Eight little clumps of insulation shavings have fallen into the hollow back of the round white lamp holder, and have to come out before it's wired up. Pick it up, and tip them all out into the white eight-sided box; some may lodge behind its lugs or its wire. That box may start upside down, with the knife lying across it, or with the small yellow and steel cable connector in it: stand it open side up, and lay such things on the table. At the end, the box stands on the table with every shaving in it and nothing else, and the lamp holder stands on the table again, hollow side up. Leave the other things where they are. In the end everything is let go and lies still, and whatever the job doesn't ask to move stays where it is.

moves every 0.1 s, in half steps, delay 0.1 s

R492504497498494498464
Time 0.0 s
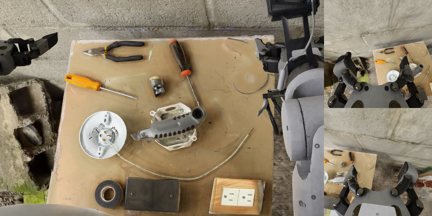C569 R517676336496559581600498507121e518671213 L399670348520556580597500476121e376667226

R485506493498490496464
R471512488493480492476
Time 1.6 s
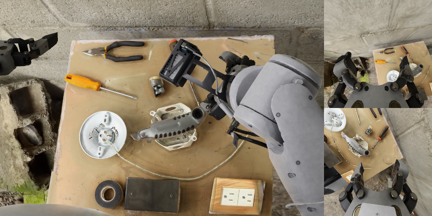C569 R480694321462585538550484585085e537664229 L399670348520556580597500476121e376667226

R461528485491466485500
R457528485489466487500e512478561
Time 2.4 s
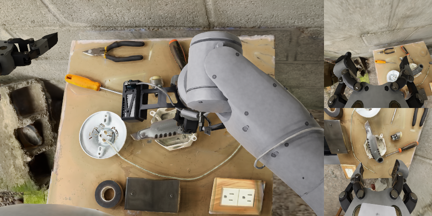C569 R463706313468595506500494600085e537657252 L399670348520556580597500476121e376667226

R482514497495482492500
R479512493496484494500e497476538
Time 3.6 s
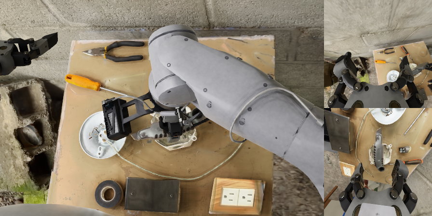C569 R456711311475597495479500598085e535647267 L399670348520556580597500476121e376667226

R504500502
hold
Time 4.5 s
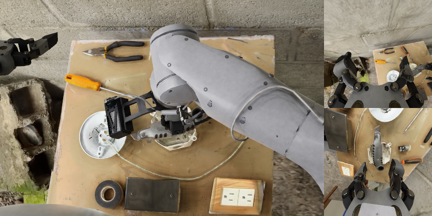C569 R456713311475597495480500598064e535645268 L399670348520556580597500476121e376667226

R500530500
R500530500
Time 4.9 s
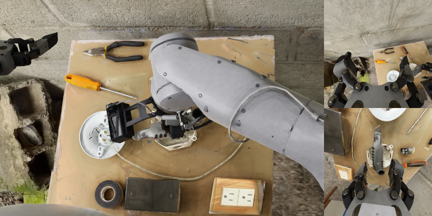C569 R456718311477597496480500598064e535644269 L399670348520556580597500476121e376667226

R498524496e497490510
R502516502
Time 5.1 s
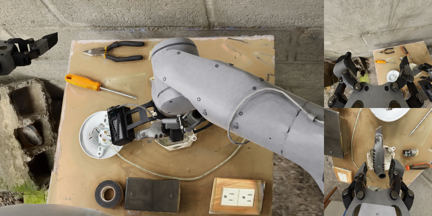C569 R456722310476597495480500598064e534644270 L399670348520556580597500476121e376667226

R500510502
R498512500
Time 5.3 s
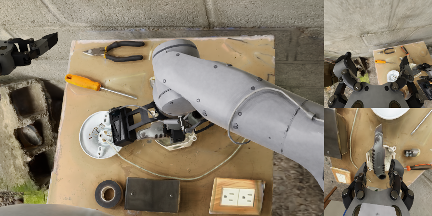C569 R456723311477597495480500598064e534644270 L399670348520556580597500476121e376667226

R498514500
R498516498
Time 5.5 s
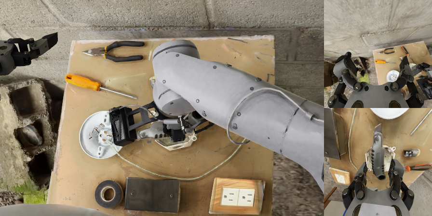C569 R456724311477597495480500598064e534644270 L399670348520556580597500476121e376667226

R498514498e499490510
R498508498e501488510
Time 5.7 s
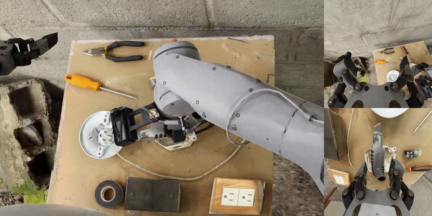C569 R455726310476597495480500598064e533644271 L399670348520556580597500476121e376667226

hold
hold
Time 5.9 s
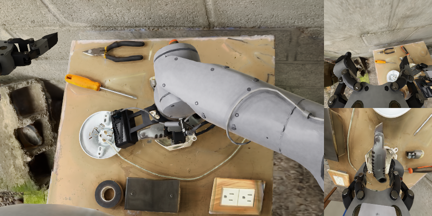C569 R456726311477597495480500598064e533643271 L399670348520556580597500476121e376667226

hold
hold
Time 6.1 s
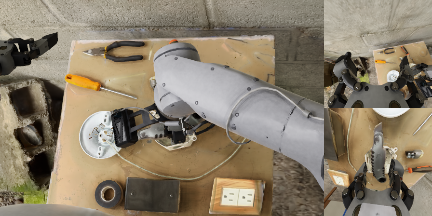C569 R456726311477597495480500598064e533643271 L399670348520556580597500476121e376667226

R498500500500500500494
R500500500500500500494
R500500500500500500488
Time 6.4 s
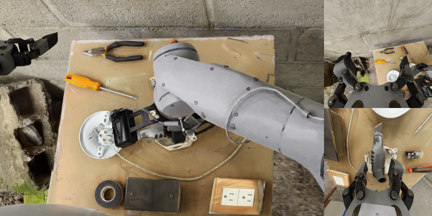C569 R456726311477597495480500598059e533643271 L399670348520556580597500476121e376667226

R500500500500500500488
R500500500500500500488
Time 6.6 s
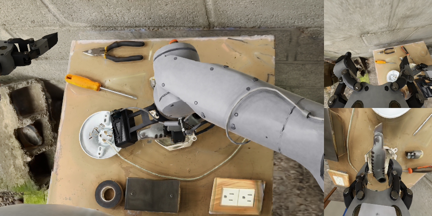C569 R456726311477597495480500598050e533643271 L399670348520556580597500476121e376667226

R500500500500500500488
R500500500500500500488
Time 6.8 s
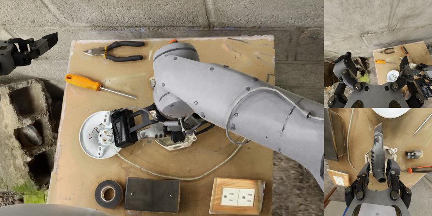C569 R456726311477597495480500598043e533643271 L399670348520556580597500476121e376667226

R500500500500500500488
R500500500500500500494
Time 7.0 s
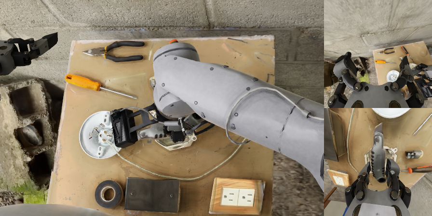C569 R456726311477597495480500598043e533643271 L399670348520556580597500476121e376667226

R500500500500500500494
R502490500500502500494 L502506494500506500500
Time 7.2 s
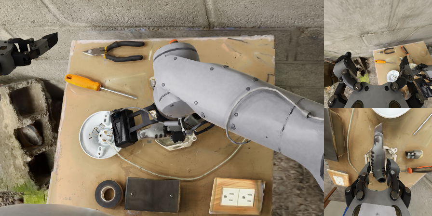C569 R456726311477597495480500598043e533643271 L399670348520556580597500476121e376666226

R502478502500504500504 L503512486502510498500
R511472509500512502500 L500528472502518498500
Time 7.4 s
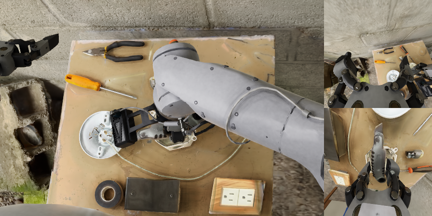C569 R456725310477597495481501598043e534643271 L399670347523555580596500473121e375666224

R519470517500520502500 L501540462502526498500
R532484520502530500500 L499548456500530498500
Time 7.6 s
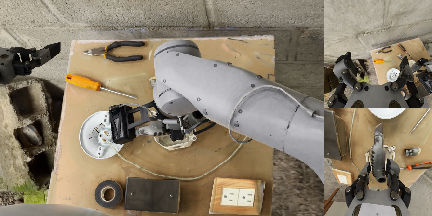C569 R457722312476597496488501599043e536642271 L401673343532553578593499462121e371665220

R536496523502536500500 L499552454500532498500
R540502519500538500500 L497552456502532498500
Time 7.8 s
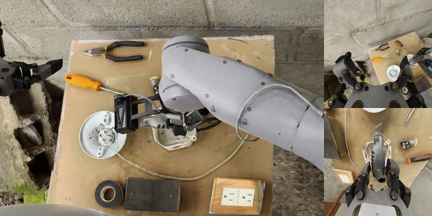C569 R460721314476597500498500600043e538642270 L401676340540552575589498454121e368663216

R538502519500540500500 L497554456502532498500
R538502521500540500500 L499556456500532498500
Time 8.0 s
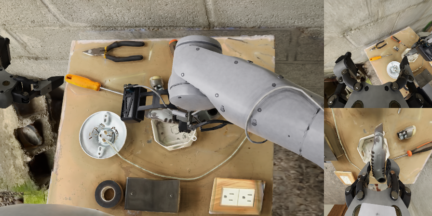C569 R464721317476597504516500599043e540642267 L402682334553550569580498440121e363661213

R538504519498538502500 L499556456500530496500
R538502521500538502500 L499556460502530496500
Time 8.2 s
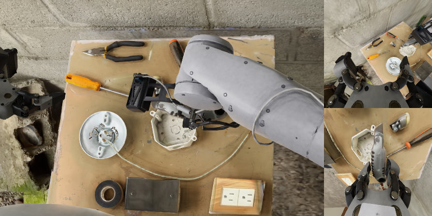C569 R468722319477597507530500595043e542643266 L403687330561549562572498431121e359659212

R538502521500540500500 L499558460502532498500e437470511
R536502519500540500500 L501560460502532498500e427468521
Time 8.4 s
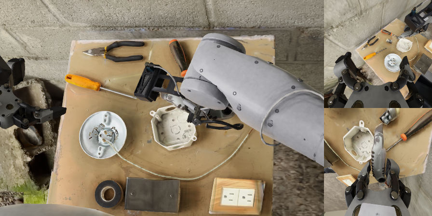C569 R472722321478597511544500590043e544643264 L403692326569546556564498423121e354657213

R538502519500538500500 L503564456500536500500
R538502519500538500500 L503564460500534498500
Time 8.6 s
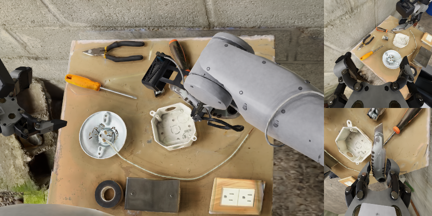C569 R474722323480597513553500585043e544644263 L404697322574546549556498417121e349655214

R538502521500538500500 L502556468502532496500
R536510519500536500500 L504558468502532498500e450474556
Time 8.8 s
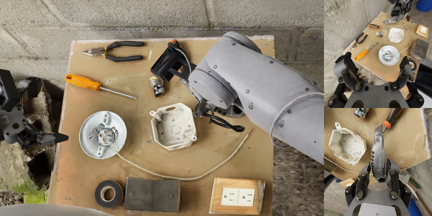C569 R479722326482597516567500574043e545644262 L405704317582543537542498409121e345653219

R531516518500532500500 L502556470502530500500e450472562
R521512511500520500500 L500540478500522500500
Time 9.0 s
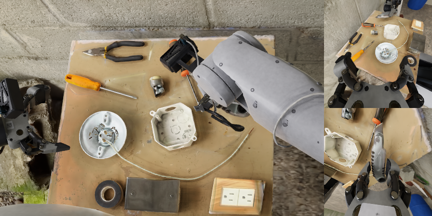C569 R482724328484597518576500565043e545645261 L405709314586542529532499405121e341651224

R510520505500510502500 L501532484500516500500
R506528504500506502500 L501526486502516498500
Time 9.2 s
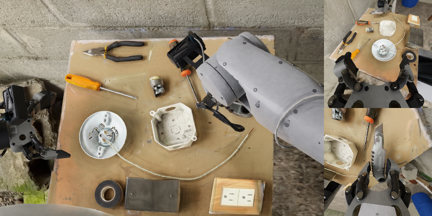C569 R483725328485597519578500563043e545646260 L405712313587542525528499404121e339650228

R506530502498506500500 L499526486502514500500e475478546
R502522502 L499522492502510500500e473474544
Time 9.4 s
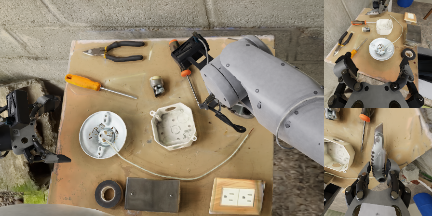C569 R484729328485597519580500561043e544646260 L406715311589540520522500402121e337648232

R500518502500504500500 L499520488498510502500
R500516500 L499516492498508502500
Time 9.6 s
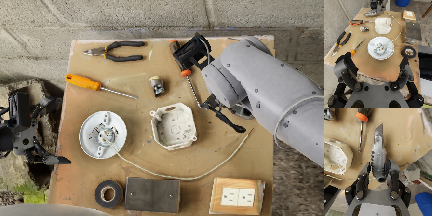C569 R485731329485597519580500560043e544647260 L406717310590541517518500402121e336647235

R498514500 L500510496500506500500
R498514500 L500510496502506500500e488484529
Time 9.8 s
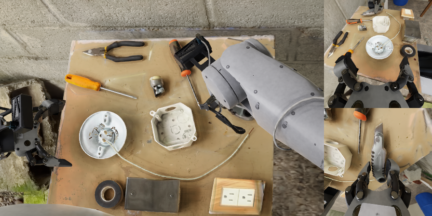C569 R485732329486597519581500559043e543647260 L406718310590541515517500401121e335646237

R498514498 L500510496502506500500e486480531
R500512498 L497510492500506500500
